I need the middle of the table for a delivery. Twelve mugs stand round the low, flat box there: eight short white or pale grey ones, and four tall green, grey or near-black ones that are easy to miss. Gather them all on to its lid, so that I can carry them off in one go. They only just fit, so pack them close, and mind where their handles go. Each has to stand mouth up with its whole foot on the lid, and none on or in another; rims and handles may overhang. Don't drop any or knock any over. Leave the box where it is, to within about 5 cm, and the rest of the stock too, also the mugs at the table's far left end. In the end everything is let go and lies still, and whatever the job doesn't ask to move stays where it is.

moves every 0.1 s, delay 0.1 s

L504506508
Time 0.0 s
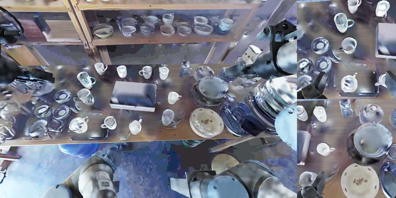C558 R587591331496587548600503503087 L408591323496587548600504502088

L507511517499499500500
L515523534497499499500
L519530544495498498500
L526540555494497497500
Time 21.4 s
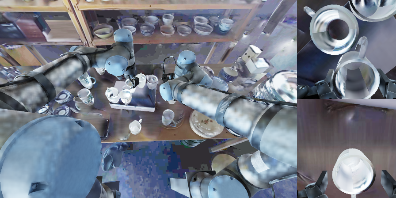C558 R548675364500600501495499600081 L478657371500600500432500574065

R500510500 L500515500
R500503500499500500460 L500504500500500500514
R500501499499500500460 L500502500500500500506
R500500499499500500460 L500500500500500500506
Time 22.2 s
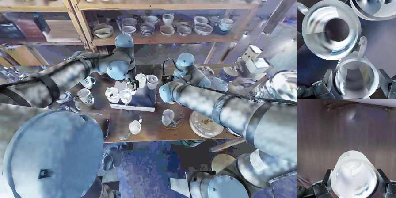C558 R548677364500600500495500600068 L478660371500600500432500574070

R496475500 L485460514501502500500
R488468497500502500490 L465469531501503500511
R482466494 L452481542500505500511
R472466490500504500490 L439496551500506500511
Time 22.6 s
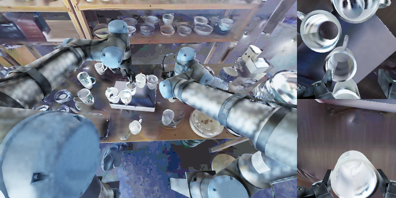C558 R546668363500600500496500600068 L471648378500600500434500575076

R467469489500504500490 L439503552500507500500
R460473487500505500490 L439510552500507500500
R458476486500504501490 L439512553500507500500
R456481485500504501490 L440516551499508500500
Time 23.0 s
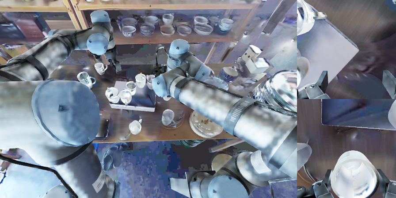C558 R534658359500600500501500600068 L449649397500600500441500581082

R456484484500504500490 L440517551500508500500
R457488485500504500490 L441519551500507500500
R460491486501503500490 L440521550500506500500
R467495489500502500490 L445522546499505500500
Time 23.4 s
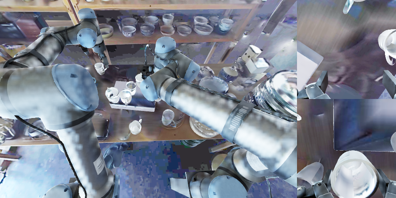C558 R519653354500600500506500600068 L428655416500600501449499586082

R472498490500502500490 L449523542499505500500
R481501494 L463519531500503500500
R486504495 L474516522
R494503498 L488509509
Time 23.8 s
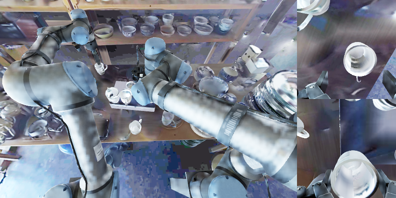C558 R510652351499600500508500600068 L412663430500600500453500588082

R497502499 L494504504
hold
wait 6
R499504500 L500507500
R500509500 L500514501
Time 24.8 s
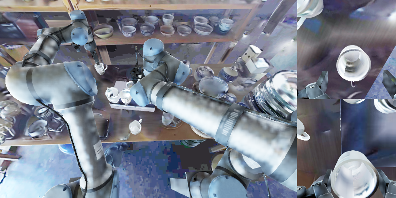C558 R508653350499600500508500600068 L410665432500600500453500588082

R500515500 L500525501
R500518500 L500532500
R500518500 L500531500
R500515500 L500526500
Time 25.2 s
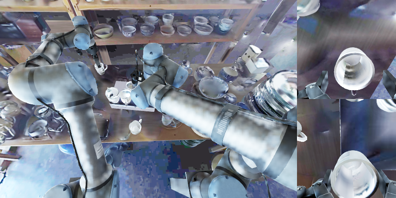C558 R508658350499600500508500600068 L409673432500600500453500588082

R500509500 L500516500
R500505500 L500511499
R500501500500500500514 L500504500500500500460
R500500500500500500506 L500502500500500500460
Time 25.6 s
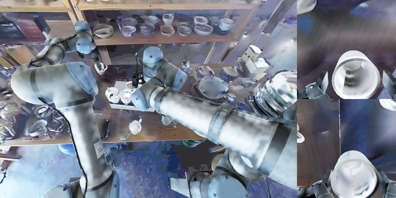C558 R508661350499600500508500600068 L409678432500600500453500588081

R500500501500500500506 L500500500500500500460
R500500501 L500500500499500500460
R500490501 L501490499500500500460
R500480500 L502481499500500500460
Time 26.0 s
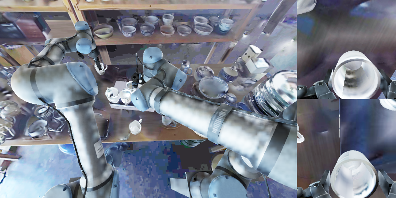C558 R508661350500600500508500600073 L409678432500600500453500588068

R497465496500494500500 L513469488500498500490
R495459491500488500500 L524463479500496500490
R485468473501473500511 L539462465501494500490
R479483459501463500511 L545465460501493500490
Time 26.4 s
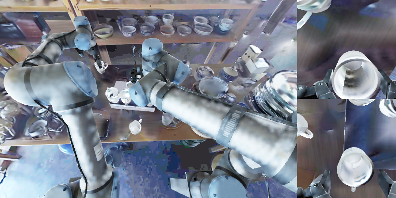C558 R507650348500600499498501600074 L415668426500600499451501587068

R473502447501450500510 L551469455501491500490
R473511448500446500500 L551471455500491500490
R472522447500443500500 L552476453500491500490
R473525449500444500500 L552478453501491500490
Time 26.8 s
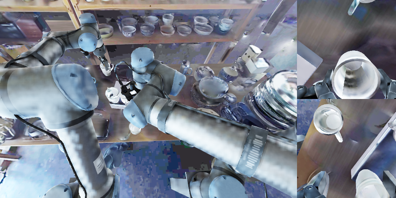C558 R498651331500600500442500581085 L432658410500600499442501581068

R475528452500451500500 L548483456501493501490
R477528456500458500500 L543486461501494501490
R484525468500473500500 L531493473500497500490
R489520478500483500500 L522498480
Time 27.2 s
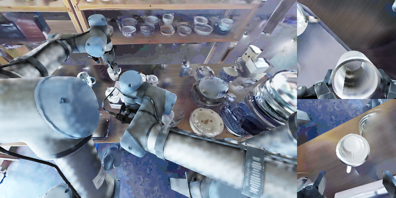C558 R489660314500600500406500535085 L448653394500600500435500576068

R496511491500494500500 L511500492
R498505496 L505499496
L501498501
L501498501
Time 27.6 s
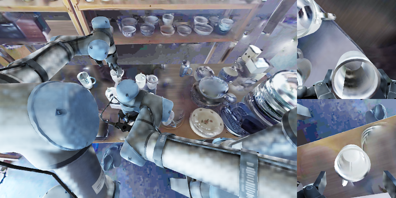C558 R487664310500600500403500526085 L452653391500600500434501575068

L501498501
L501498501
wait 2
R500507500 L500503500
R500515501 L499508500
R500525501 L499516499
R500530501 L499521499
R500529500 L499521499
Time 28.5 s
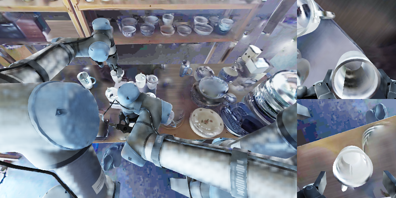C558 R487670310500600500403500526085 L452656391500600500434500575068

R500525500 L499518500
R500514500 L499512499
R500508500 L499508499
R500502500500500500460 L499504499500499500514
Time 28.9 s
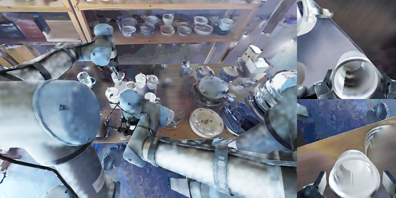C558 R487678310500600500403500526085 L452661391500600500434500575068

R500500500500500500460 L499503500500499500506
R500499500500500500460 L499503500500500500506
R500498500500500500460 L500501500
R500487500500502500460 L500491500
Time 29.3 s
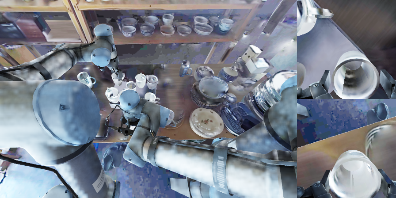C558 R487678310500600500403500526071 L452661391500600500434500575075

R500477501500505500460 L500480500
R499456506500521501490 L494464496
R500443511500536501490 L488455492500502500500
R500437521500552501490 L467462480500505500514
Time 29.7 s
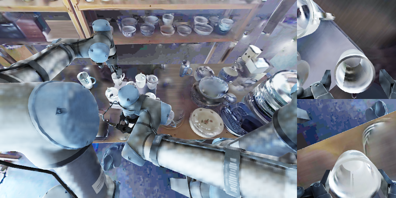C558 R487669311500600500408500539071 L451654390500600500434500575074

R502441527500558500490 L452474470500507500514
R502451537500562500490 L438491461501509501513
R503456541500562500490 L438499460501510501500
R503467549500561500490 L436509460501511500500
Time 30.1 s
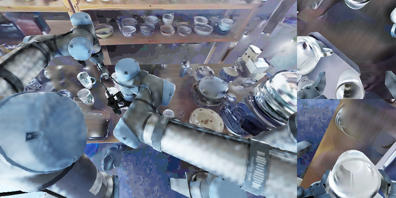C558 R488648321500600500457500590071 L434646380500600500441500581088

R504471553500561500490 L436513460500510500500
R504480559500556500490 L443517464500508500500
R504485561500551500490 L449518467500506500500
R503496548500534500490 L464517477500504500500
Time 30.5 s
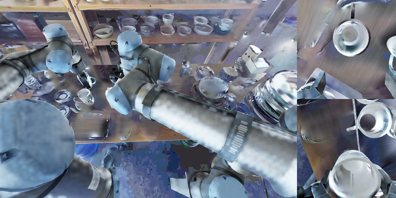C558 R489639341500600500529500596071 L412651366500600500451500587088

R502502534500522500490 L475514484
R502505515500508500490 L490508494
R500501508500504500490 L495503497
hold
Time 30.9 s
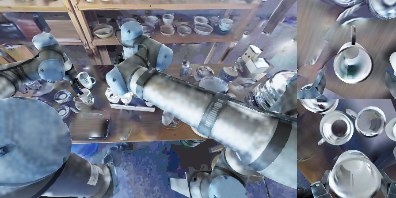C558 R490639352500600500553500585071 L404656361500600500453500588088

hold
hold
hold
R500508501 L501504500
R499517501 L501510500
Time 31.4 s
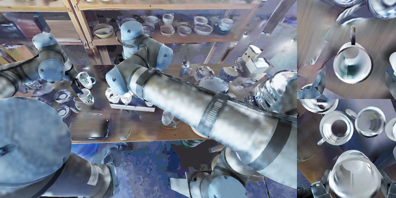C558 R490639352500600500553500585071 L403656361500600500453500588088

R500531501 L501519500
R500539500 L500525500
R501542500 L500527500
R501540500 L500526499
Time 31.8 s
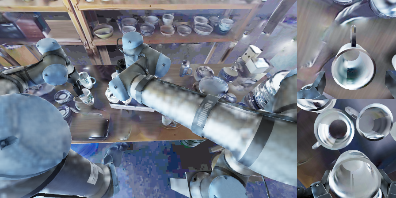C558 R490650352500600500553500585071 L404662361500600500453500589088

R500531500 L500521499
R501525500 L501517499
R500514500 L500510500
R501509500 L500507500
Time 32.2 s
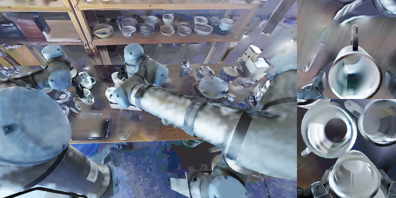C558 R490660353500600500553500585071 L404668361500600500454500589088

R500503500500500500514 L500502500500500500460
R501502500500500500506 L500501500500500500460
R501500500500500500506 L501500499500500500460
L500499500500500500460
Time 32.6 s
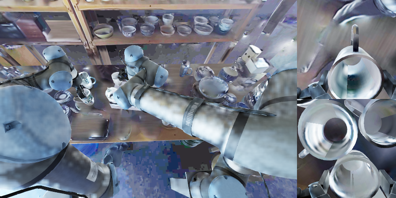C558 R490662353500600500553500585077 L404669361500600500454500589078

R500492500 L501489500500501500460
R500485500 L501479500500501500460
R502470499 L505459502500505500490
R504462498500502500500 L510448503500508500490
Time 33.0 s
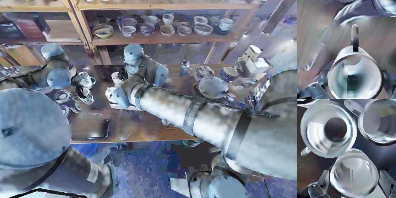C558 R490659352500600500553500585077 L404665361500600500455500589078

R517462489500505500505 L523437507501513500490
R529468482500507500505 L533436508501516500490
R545482472501510501505 L547441512501519500490
R551491470501512501500 L553447513500521500490
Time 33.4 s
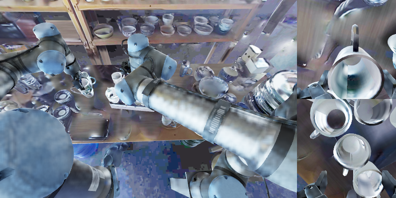C558 R497647348500600500558500581082 L412644363500600500469500595078

R555503467500514500500 L561457516500521500490
R554506468500514500500 L564461516500522500490
R553513467500513500500 L569473517500520500490
R552515468500512501500 L570480518500519500490
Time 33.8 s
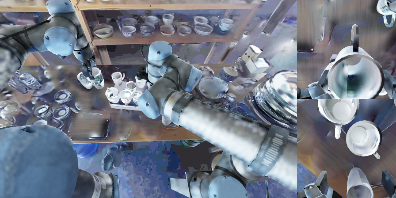C558 R516647336500600500571500571082 L434628368500600500496500600078

R545516473500510500500 L565495517500515500490
R538516477500508500500 L559505515500513500490
R525514485500505500500 L538516509500508500490
R517512489 L522518506500505500490
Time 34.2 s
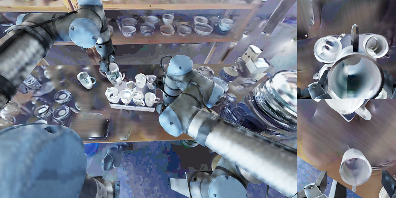C558 R532653326500600500579500562082 L457626373500600500514500599078

R507506496 L506513502
R503503498 L504507501
hold
hold
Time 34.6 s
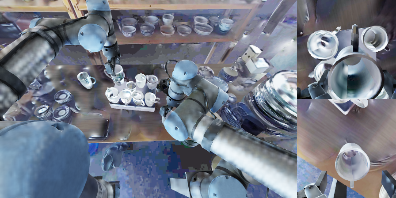C558 R535656325500600500579500561082 L460630374500600500517500599078

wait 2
R500507500 L500512501500499500490
R500515500 L500524501500498500490
R500525499 L500540501
R500530499 L500547500
R500529499 L500546500
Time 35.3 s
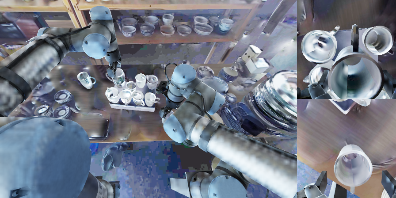C558 R535661325499600500579501561082 L460640375500600500516500599078

R500525500 L500538500
R500515500 L500523500
R500509500 L500513500
R500502500500500500460 L500504500500500500514
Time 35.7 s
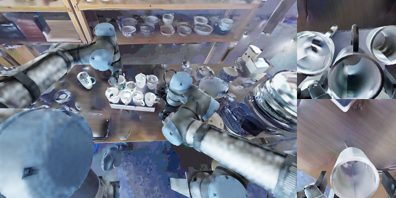C558 R535669325499600500579501561082 L460652375500600500516500599078

R500500500500500500460 L500502500500500500506
R500498500500500500460 L500500500500500500506
R500498500500500500460
R499487500500502500460 L500490500
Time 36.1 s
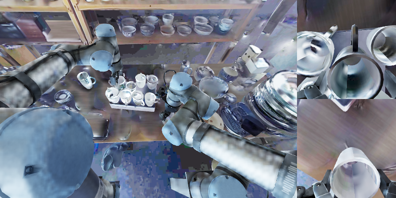C558 R535670324500600500579501561069 L460653375500600500516500599084

R499476500501503500460 L500479500
R498454501501513500490 L493465502
R498441502501520500490 L485459505501499500500
R491428510500533501490 L462468512501498500500
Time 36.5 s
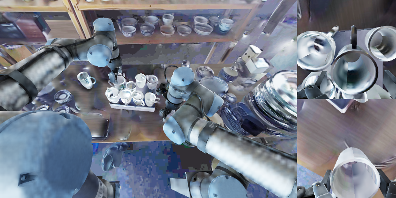C558 R535660324500600500585500553069 L459645375500600500516500599084

R486425516500539501490 L444480518500496500500
R474431529500548500490 L429497522500496500500
R467440537500550500490 L428506522500495500500
R456459549500553500490 L427515522500495500500
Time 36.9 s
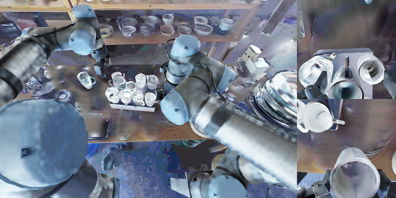C558 R529634331500600500600500505069 L440639381500600500511500599084

R452470554500552500490 L428517523500494500500
R448488558499550500490 L428522523500495500500
R448496559500547500490 L429524522500495500500
R451507555500539500490 L435524520500496500500
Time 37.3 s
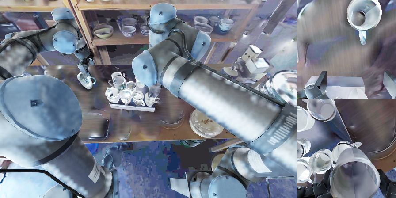C558 R511625351500600500583500444069 L414646389500600500505500600084

R455511550500532500490 L442524518500496500500
R468515536500520500490 L459520513
R478514525500513500490 L471517509
R491508511500505500490 L487509504
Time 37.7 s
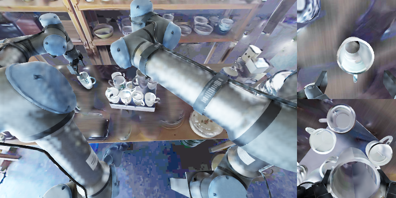C558 R497629367500600500557500418069 L395654395500600500501500600084

R495502505 L493504502
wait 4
R500507500 L499505500
R500516500 L499511500
R500531500 L500520500
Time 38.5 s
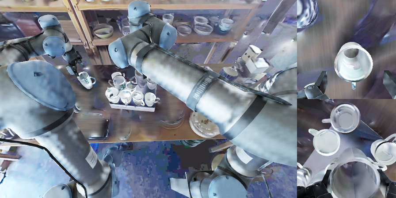C558 R495631369500600500555500416069 L393656396500600500501500600084

R500539500 L500525500
R500543500 L500527500
R500540500 L500525500
R500533500 L500520500
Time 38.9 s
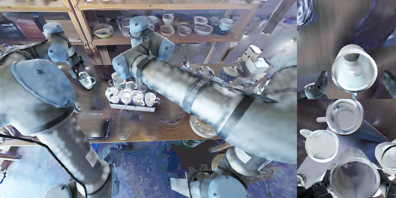C558 R495644369500600500555500416069 L393664396500600500501500600084

R500526500 L501516499
R500515500 L501510499
R500509500 L501506499
R500504500500500500514 L500502500500500500460
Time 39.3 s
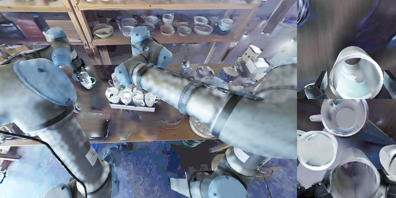C558 R495652370500600500555500416069 L393669396500600500501500600084

R500503500500500500506 L500501500500500500460
R501502499500500500506 L500500500500500500460
L500499500500500500460
R501491499 L500490500500499500460
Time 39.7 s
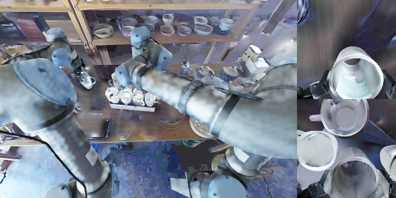C558 R495653369500600500555500416075 L393669396500600500501500600075

R500479500 L501480500500499500460
R507466506500503500500 L504460500500495500490
R514461511500506500500 L508447500501493500490
R534468525500514500505 L519436499501488500490
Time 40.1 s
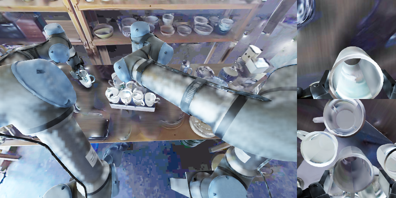C558 R496645370500600500553500415075 L393662396500600500497500600075

R548477535500519500505 L528433499501486501490
R560491544500526500505 L541436498500482501490
R561497545500528500500 L548441496500481501490
R562505546500532500500 L557451495501480500490
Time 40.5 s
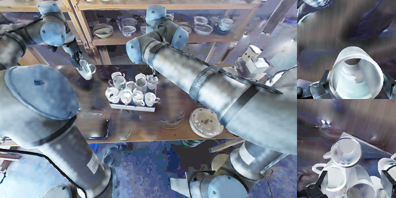C558 R513638383500600500531500405080 L404640395500600499479500598075

R563506546500534500500 L561455495501479500490
R562510546499536500500 L566464495501478500490
R562511545499536500500 L568468494500478500490
R562513545500535500500 L570475493501479500490
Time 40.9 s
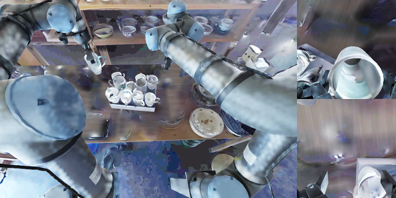C558 R536640399500600500488500401080 L426626393500600499453500588075

R562514545500534500500 L571478493501480500490
R562516545500532500500 L573484493501481500490
R561517545499530500500 L573488494500483500490
R556518541499524500500 L566497494500486500490
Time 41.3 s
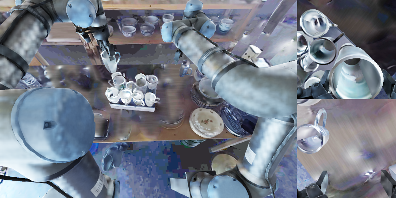C558 R558644415500600501449500414080 L452619390500600500433500574075

R551518537500519500500 L559503495500489500490
R536517526500512500500 L541508496501493500490
R526514518500508500500 L528511498500496500490
R511508509 L511508499
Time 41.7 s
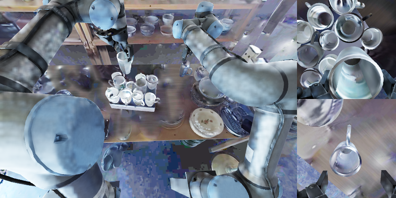C558 R574650427500600501431500428080 L471620388500600500424500565075

R506504503 L505503500
hold
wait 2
R500507500 L502510501
R500512500 L503521501
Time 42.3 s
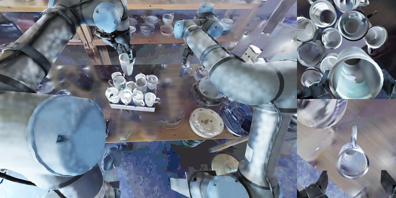C558 R577651429500600500429500429080 L473622388500600500423500564075

R500520500 L503541500
R500525500 L502552500
R500527500 L501557500
R500526500 L500553500
